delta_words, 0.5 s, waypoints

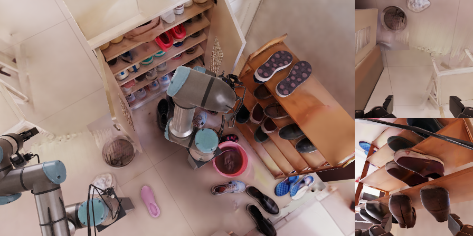R 357 1291 560, 85 51 -10, 11 1 99, 87. L -620 993 233, -24 88 40, -86 0 -51, 87. Camera 1979, 0 95 30, 100 0 0

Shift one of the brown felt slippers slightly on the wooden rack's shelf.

R left 18 up 15 away 7 ccw 1 tipright 3 open 1 L open 1
